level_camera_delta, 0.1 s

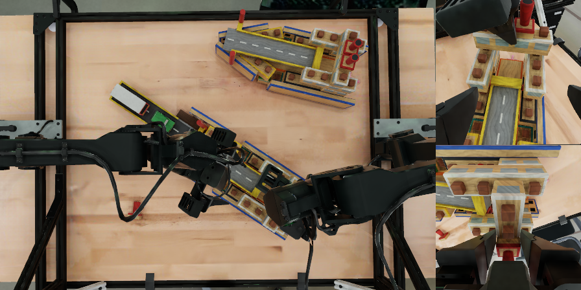R 146 678 -117, -21 93 -31, 84 1 -55, 31. L 29 650 -67, 72 58 -38, -43 -7 -90, 79. Camera 851, 0 100 2, 100 0 0

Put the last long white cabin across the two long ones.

R500500500500500500469 L502500497502504498501
